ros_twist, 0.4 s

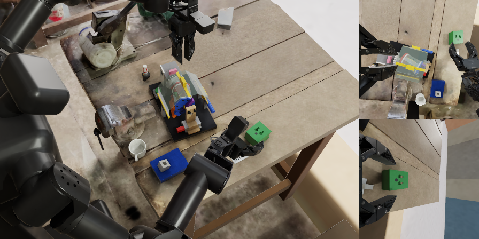R 675 -174 53, 85 17 -51, 19 -98 0, 82. L 558 126 237, -8 -17 -98, -99 -12 10, 27. Camera 103 -640 1211, 27 47 -84, 87 -49 0

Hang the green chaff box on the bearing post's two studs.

right_twist: {linear: {x: 0.031, y: 0.004, z: -0.020}, angular: {x: 0.00, y: 0.00, z: 0.00}}
right_gripper: {position: 0.082}
left_twist: {linear: {x: 0.000, y: 0.000, z: 0.000}, angular: {x: 0.00, y: 0.00, z: 0.00}}
left_gripper: {position: 0.028}
